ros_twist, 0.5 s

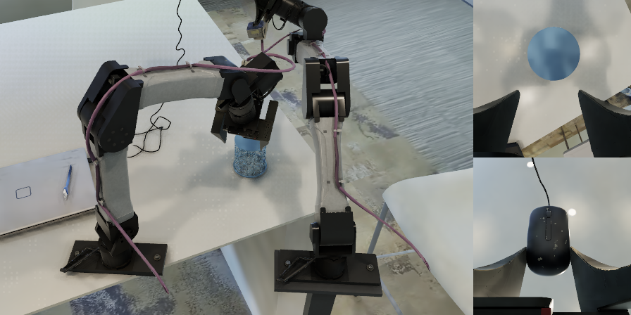R 528 -39 423, 10 90 42, -99 10 2, 62. L 260 -34 136, 48 -9 -87, -21 -98 -1, 86. Camera -581 -61 938, 70 4 -71, 5 -100 0

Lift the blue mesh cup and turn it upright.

right_twist: {linear: {x: 0.007, y: -0.004, z: -0.006}, angular: {x: 0.02, y: 0.14, z: 0.01}}
right_gripper: {position: 0.022}
left_twist: {linear: {x: 0.034, y: -0.017, z: -0.038}, angular: {x: 0.00, y: 0.00, z: 0.00}}
left_gripper: {position: 0.087}
